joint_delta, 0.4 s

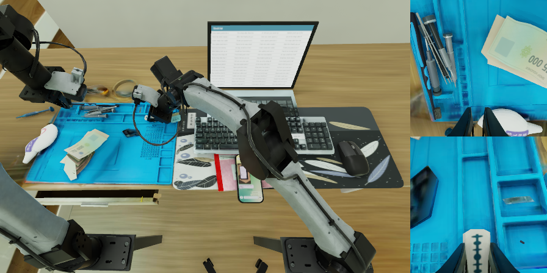R joints 43 158 142 -40 -31 -33, 404 200 24, -1 69 -72, 100 -5 -6, 20. L joints 17 117 109 -82 0 109, 372 409 142, -1 0 -100, -100 4 1, 11. Camera 55 0 564, 45 2 -89, 1 -100 -1

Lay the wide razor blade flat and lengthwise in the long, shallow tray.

R502501516535473503497 L500500500500500500499
